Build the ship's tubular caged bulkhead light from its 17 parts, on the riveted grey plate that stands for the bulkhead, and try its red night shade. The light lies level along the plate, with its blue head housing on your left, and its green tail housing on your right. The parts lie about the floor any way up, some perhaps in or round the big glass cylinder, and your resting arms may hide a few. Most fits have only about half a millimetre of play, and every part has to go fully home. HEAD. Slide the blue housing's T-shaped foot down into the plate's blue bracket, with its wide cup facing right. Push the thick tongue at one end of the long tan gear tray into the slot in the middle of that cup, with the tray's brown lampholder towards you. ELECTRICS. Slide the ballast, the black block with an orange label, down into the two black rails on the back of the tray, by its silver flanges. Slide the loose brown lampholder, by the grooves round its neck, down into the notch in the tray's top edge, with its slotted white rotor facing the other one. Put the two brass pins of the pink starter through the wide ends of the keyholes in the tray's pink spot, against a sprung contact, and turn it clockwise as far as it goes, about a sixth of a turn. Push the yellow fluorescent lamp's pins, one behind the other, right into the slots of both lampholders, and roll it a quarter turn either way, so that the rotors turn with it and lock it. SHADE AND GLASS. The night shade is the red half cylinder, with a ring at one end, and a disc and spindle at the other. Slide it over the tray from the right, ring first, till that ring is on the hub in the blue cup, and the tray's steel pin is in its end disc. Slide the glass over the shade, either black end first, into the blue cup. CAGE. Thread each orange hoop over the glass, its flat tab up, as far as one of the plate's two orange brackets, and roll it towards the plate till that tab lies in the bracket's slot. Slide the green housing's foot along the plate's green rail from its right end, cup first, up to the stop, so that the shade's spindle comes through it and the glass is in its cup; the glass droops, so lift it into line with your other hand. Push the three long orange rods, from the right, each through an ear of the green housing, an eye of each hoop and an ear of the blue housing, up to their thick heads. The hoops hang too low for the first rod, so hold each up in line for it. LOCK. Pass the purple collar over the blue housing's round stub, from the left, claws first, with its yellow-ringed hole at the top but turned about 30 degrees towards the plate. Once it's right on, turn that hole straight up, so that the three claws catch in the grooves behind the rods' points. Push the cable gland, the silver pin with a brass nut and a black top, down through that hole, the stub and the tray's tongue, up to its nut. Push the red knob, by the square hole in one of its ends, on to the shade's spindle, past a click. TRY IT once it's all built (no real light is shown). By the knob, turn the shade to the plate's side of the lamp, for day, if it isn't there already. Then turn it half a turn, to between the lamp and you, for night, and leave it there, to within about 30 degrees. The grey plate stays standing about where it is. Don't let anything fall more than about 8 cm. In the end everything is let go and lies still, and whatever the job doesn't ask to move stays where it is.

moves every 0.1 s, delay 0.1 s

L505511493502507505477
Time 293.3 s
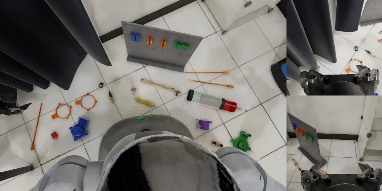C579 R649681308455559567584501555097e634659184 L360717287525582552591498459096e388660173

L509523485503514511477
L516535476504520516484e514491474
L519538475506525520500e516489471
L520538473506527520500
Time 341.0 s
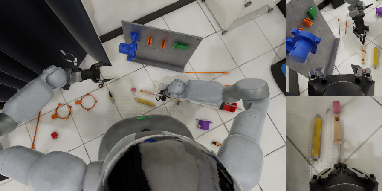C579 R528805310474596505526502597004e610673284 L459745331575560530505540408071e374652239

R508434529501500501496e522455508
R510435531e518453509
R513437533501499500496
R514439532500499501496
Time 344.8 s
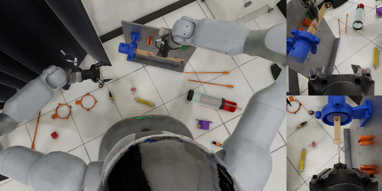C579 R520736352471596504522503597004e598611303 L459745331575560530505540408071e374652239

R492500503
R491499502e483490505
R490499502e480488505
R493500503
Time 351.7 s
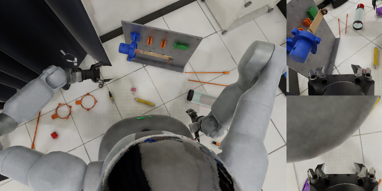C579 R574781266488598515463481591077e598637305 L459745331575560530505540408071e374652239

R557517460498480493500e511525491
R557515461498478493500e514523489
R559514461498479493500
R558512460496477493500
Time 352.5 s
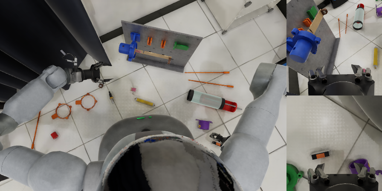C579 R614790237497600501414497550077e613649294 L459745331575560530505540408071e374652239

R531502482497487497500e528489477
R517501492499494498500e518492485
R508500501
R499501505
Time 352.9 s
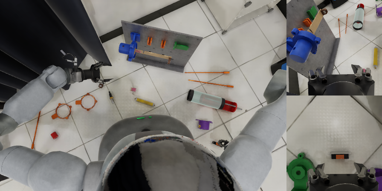C579 R625791230502600497407503537077e623646287 L459745331575560530505540408071e374652239

R499501504
R499500503
R500500503
R500500502
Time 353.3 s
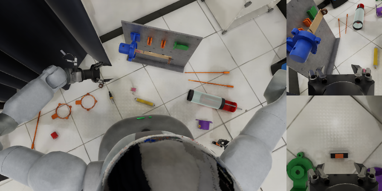C579 R624791231502600497407502537077e623646287 L459745331575560530505540408071e374652239

hold
hold
R499513501
R498526500
R497533500e512519480
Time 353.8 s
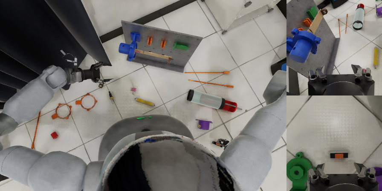C579 R624796230502600497407503537077e624649285 L459745331575560530505540408071e374652239

R497535502e514518476
R500529504
R500522503
R499515502e506508487
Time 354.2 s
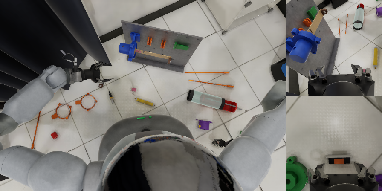C579 R624807231502600498407503538077e627656279 L459745331575560530505540408071e374652239

R498512501e508504487
R500506501500501500460
R500502499500500500460
R500500499500499501460
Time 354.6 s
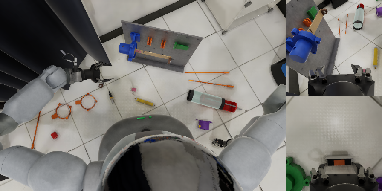C579 R624810231502600498407503537063e628658276 L459745331575560530505540408071e374652239

R500500499500499501460
R500500499500500500460
R500500499500500500460
hold
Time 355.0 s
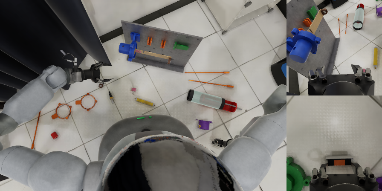C579 R624810231502600498407502537060e629657276 L459745331575560530505540408071e374652239

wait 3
R500487499
R500473499
R493459508
R484451515499500500490e520442490
R472453527e518441488
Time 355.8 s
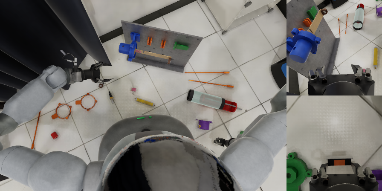C579 R622798234502600498407502535060e630646278 L459745331575560530505540408071e374652239

R467458531500501500490
R461462538
R461464540e496461504
R461466542500498501490e498464498
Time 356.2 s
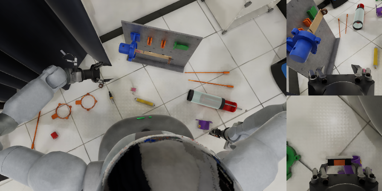C579 R607780250503600497406504535060e632625279 L459745331575560530505540408071e374652239

R459467545501498501490
R460467546
R460467548501497501490e491474504
R460468548501497501490e494478500
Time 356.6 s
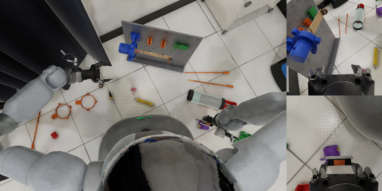C579 R593769265503600497406503533060e629614280 L459745331575560530505540408071e374652239

R459468550
R459468551501498501490
R461468552501497501490
R462468553502497501490
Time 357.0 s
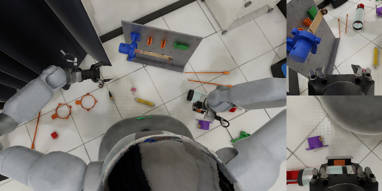C579 R575755284502600496405503532060e624605283 L459745331575560530505540408071e374652239

R463468553502497500490e485487510
R463468552502497500490e484490511
R461467554502497501490
R462467554502497500490
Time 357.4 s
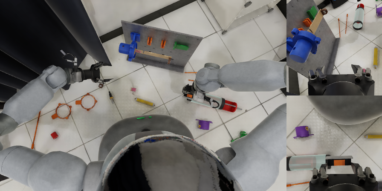C579 R560742303502600496404503529060e616600288 L459745331575560530505540408071e374652239

R463468555502498500490
R463469553502498500490e480497514
R464468553502498500490e481501514
R464471548
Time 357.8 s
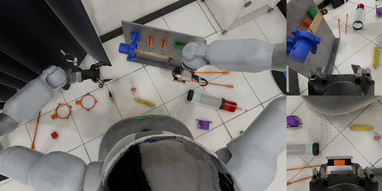C579 R548732320502600496404503527060e607597293 L459745331575560530505540408071e374652239

R468474546502498500490
R470477543
R470478541501498500490e478506515
R470479543e478511515
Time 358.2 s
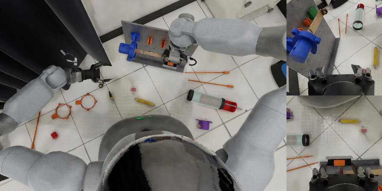C579 R535722336502600497403503525060e597596299 L459745331575560530505540408071e374652239

R468480544
R470491542501499501490
R472504538
R484517521e484525514
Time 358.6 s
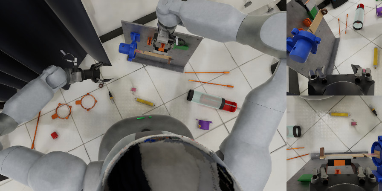C579 R523717352501600497403502524060e587601304 L459745331575560530505540408071e374652239

R493522508e497526509
R498514500
hold
R499496503
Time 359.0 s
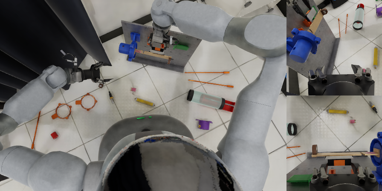C579 R520725355502600497403502523060e584609308 L459745331575560530505540408071e374652239

R500497502
R500497502
R500498501
hold
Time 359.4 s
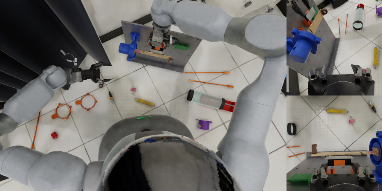C579 R520724356501600498403502523060e584609308 L459745331575560530505540408071e374652239

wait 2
R500502500501499499490
R501505501502500499490
R500508499
R501510497
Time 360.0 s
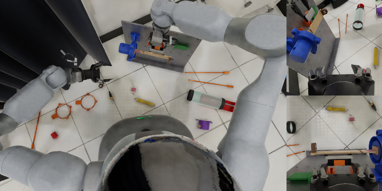C579 R520724357502600500403502524060e584609308 L459745331575560530505540408071e374652239

R501509496
R500507496e503509501
R500505497e503509501
R499504498
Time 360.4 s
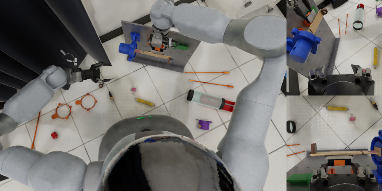C579 R520727356502600500403502523060e584610308 L459745331575560530505540408071e374652239

R500503500
R500504499
R500504499
R500504499
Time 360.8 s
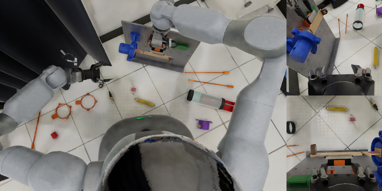C579 R520727356502600500403502524060e585612308 L459745331575560530505540408071e374652239

R500505499
R500505499e502508501
R500505499e502509501
R499505499
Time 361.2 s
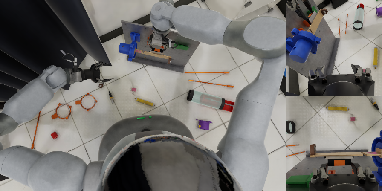C579 R520729356502600500403502523060e585613308 L459745331575560530505540408071e374652239

R500504499
R500503499
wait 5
R500504500
R500508500
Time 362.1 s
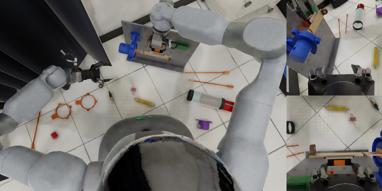C579 R520730356502600500403502524060e585615309 L459745331575560530505540408071e374652239

R500512499
R501513499
R501508499
R501503499e501506500
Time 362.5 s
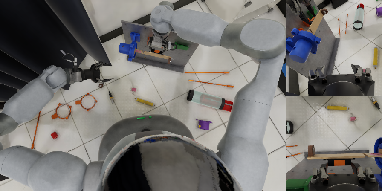C579 R520734356502600500403502524060e585617309 L459745331575560530505540408071e374652239

Re501505500
hold
hold
hold
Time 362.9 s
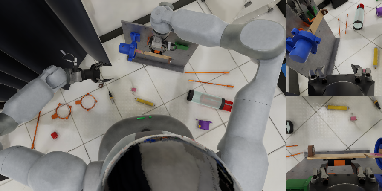C579 R520734356502600500403502523060e585618309 L459745331575560530505540408071e374652239

R500500499500500500516
R500500499500500500516
R500500499500500500514
R500500501500500500505
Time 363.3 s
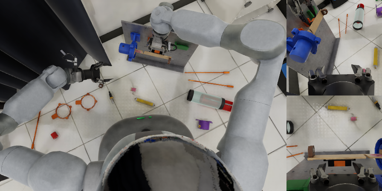C579 R520734355502600500403502523072e585618309 L459745331575560530505540408071e374652239

hold
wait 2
R500486500
R500473500
R496459495500504502500
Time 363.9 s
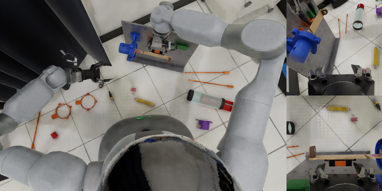C579 R521729355503600499403503523075e587616308 L459745331575560530505540408071e374652239

R493455488499508503500
R487488475497517506500e521506493
R483522464495525509500e525528495
R483544455492526510500
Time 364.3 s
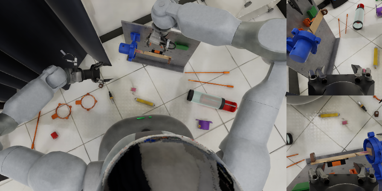C579 R517722349496600497409497542075e592614306 L459745331575560530505540408071e374652239

R483543464494525510500
R484545468494525509500
R486548470494525508500e519550490
R486547474495523508465e518554487
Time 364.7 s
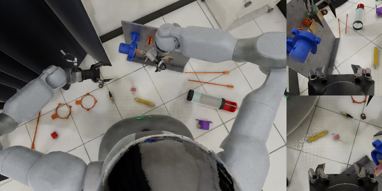C579 R509744333479597492437492577075e600633304 L459745331575560530505540408071e374652239

R485545477495523509465
R484548480495525509475
R485556479494527509492
R485561482493527510500
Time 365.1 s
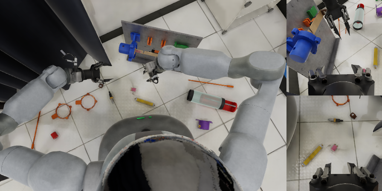C579 R503762325465594495465492593041e605652298 L459745331575560530505540408071e374652239

R485563487494528509500
R488558493495525508500e495558468
R486553493495521508500e490551470
R488540500497517506500
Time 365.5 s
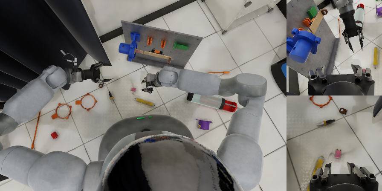C579 R498787319453588503502498600040e605675287 L459745331575560530505540408071e374652239

R491531500497513504500
R494514502499507502500
R498504502
R498499503
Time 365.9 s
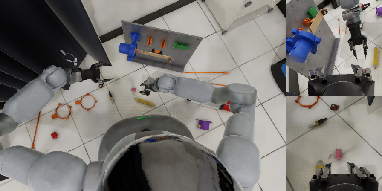C579 R496797319450586507518502598040e601685281 L459745331575560530505540408071e374652239

R498499501
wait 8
R492512502
R484524503501500500500
R482529500
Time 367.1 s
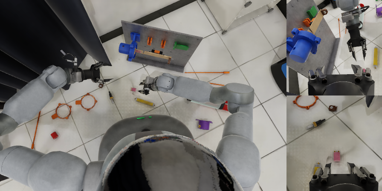C579 R493799321450586508518501598040e599686281 L459745331575560530505540408071e374652239

R485529498
R490523501
R493519499
R495515499
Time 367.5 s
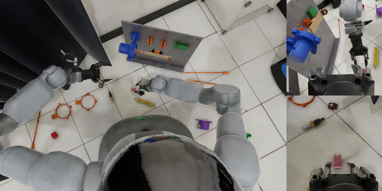C579 R487808322449586509518500598040e589691281 L459745331575560530505540408071e374652239

R496512497
R497509497
R498508497
R500506497500500500460
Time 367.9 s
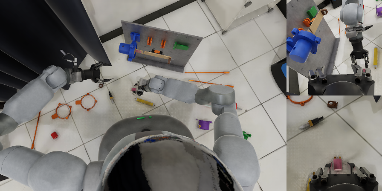C579 R485812322450586509518500598040e585693281 L459745331575560530505540408071e374652239

R501504496500500500460
R502503496500500500472
R502503497500500499479
R502503497500500499479
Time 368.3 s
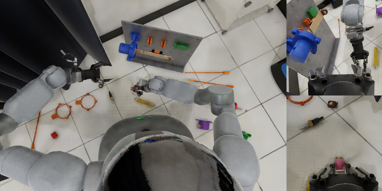C579 R485812322449586509518500598022e585693281 L459745331575560530505540408071e374652239

R502503497500500500479
R502503497
R503502498
R503502498
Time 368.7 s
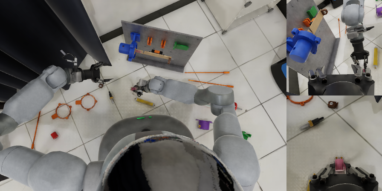C579 R484812322449585510518500598022e586693281 L459745331575560530505540408071e374652239

R503502498
R503502498
R503502499
R502502499
R502502499
R502502499
R502502499
R502502499
R502502499
R502502499
R502502499
R502486499
R502469499
R498444507498510505490
R495428513497520509490
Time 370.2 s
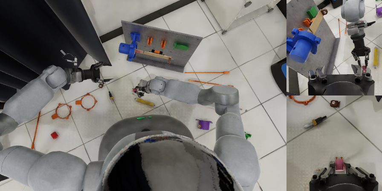C579 R487806320451586509521502598022e591692280 L459745331575560530505540408071e374652239

R497429513495527512490
R497433512494530514490
R499438515495532514490
R498440518495533515490
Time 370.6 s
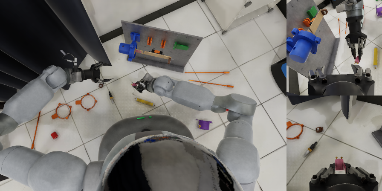C579 R488782323445581523557516581022e603693269 L459745331575560530505540408071e374652239

R498443517494533515490
R499443519495533514490e500511477
R498443521495533514490e495509485
R498446519495532514490
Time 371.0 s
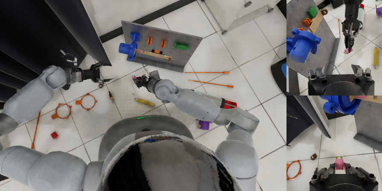C579 R490763328448575541584535542022e605700255 L459745331575560530505540408071e374652239

R498449519495531514490
R498450521495529514490
R499455524496524512490
R500462525497520510490
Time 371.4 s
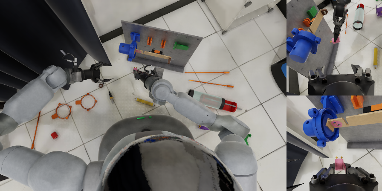C579 R492746335458572555586551500022e598706249 L459745331575560530505540408071e374652239

R502472528498514507490
R502480529499509505490
R505487530500505503490
R504492527
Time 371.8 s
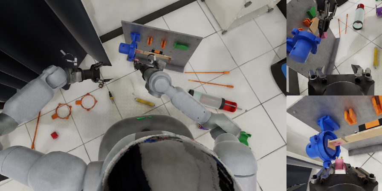C579 R493738346462571559580557483022e591708251 L459745331575560530505540408071e374652239

R503494518
R501494508
R498494503
R498494503
